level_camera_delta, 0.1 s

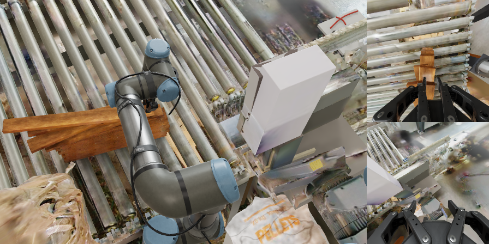R 651 1225 663, 9 87 48, 99 -1 -16, 87. L -133 1388 854, -16 98 -9, 32 -3 -95, 32. Camera 1640, 0 87 49, 100 0 0

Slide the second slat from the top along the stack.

L491500494500500500501
